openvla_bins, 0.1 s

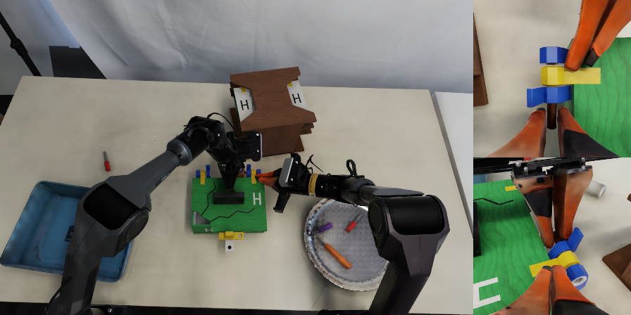R 67 56 864, -86 -7 50, 32 -84 44, 0. L 9 39 881, 32 43 84, 1 89 -46, 6. Camera 878, 2 -46 -89

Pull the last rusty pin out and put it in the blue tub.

128 128 128 128 128 128 0 126 128 128 128 128 128 0
